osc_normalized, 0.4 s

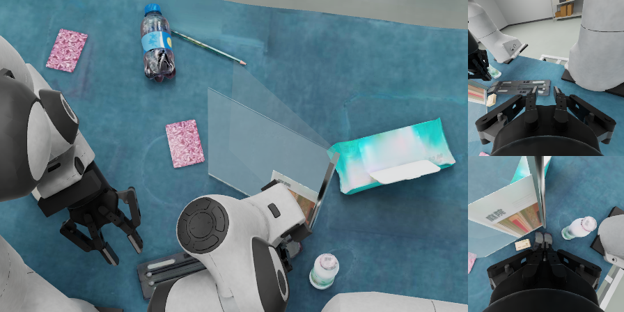R 179 -80 70, 20 -32 -93, -82 -58 2, 1. L 147 168 72, -60 -52 -61, -47 84 -25, 36. Camera -113 -34 1219, 35 3 -93, 8 -100 0

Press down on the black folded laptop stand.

[-0.004, 0.005, -0.004, 0.000, 0.004, 0.002, 1.00, 0.000, 0.000, 0.000, 0.000, 0.000, 0.000, 0.14]
